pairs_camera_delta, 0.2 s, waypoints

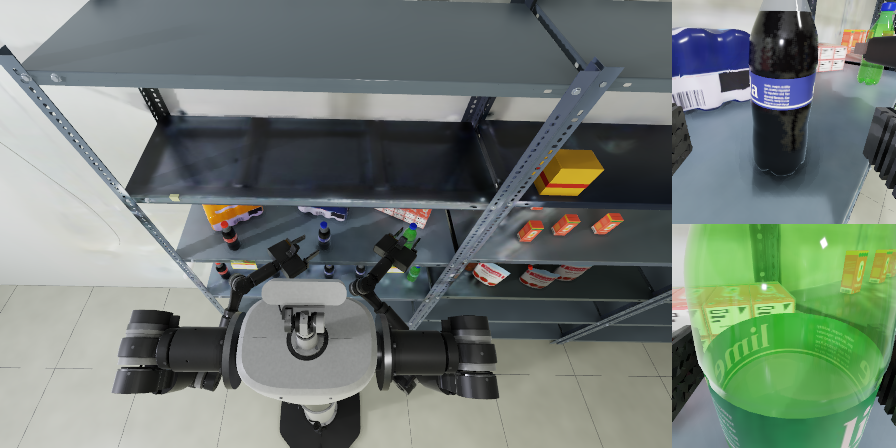R 288 48 1237, 64 -58 51, 77 54 -34, 70. L -103 83 1204, 77 -47 43, 63 65 -43, 79. Camera 1503, 2 -57 -82

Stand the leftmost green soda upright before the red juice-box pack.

R: position x=+0 y=+0 z=+0 grip=+1 | L: position x=+0 y=+0 z=+0 grip=+1
